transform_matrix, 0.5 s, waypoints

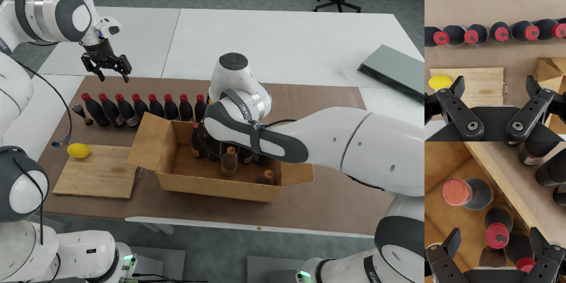R 449 36 209, 9 17 -98, 76 -64 -4, 88. L 556 399 333, -1 1 -100, -2 -100 -1, 87. Camera -7 -3 871, 52 5 -85, 7 -100 -1
right matrix: 0.638 0.765 0.092 0.449 0.747 -0.643 0.166 0.036 0.186 -0.037 -0.982 0.209; gripper: 0.088
left matrix: 1.000 -0.019 -0.006 0.556 -0.019 -1.000 0.006 0.399 -0.006 -0.006 -1.000 0.333; gripper: 0.087

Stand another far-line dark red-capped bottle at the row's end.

right matrix: 0.645 0.755 0.115 0.447 0.744 -0.655 0.132 0.029 0.175 0.000 -0.985 0.197
left matrix: 1.000 -0.019 -0.006 0.557 -0.019 -1.000 0.004 0.399 -0.006 -0.004 -1.000 0.333; gripper: 0.088
